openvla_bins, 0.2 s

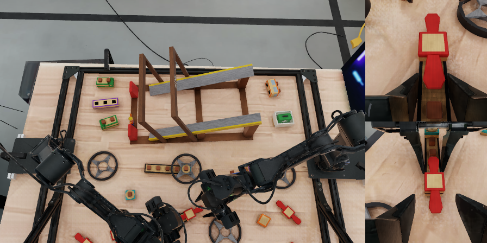R 63 270 935, -63 56 53, -43 -83 36, 47. L -12 321 970, 63 0 78, 44 83 -35, 31. Camera 1029, 1 -40 -92

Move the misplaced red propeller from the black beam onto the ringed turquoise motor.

120 134 134 127 127 129 146 128 128 128 128 128 128 39
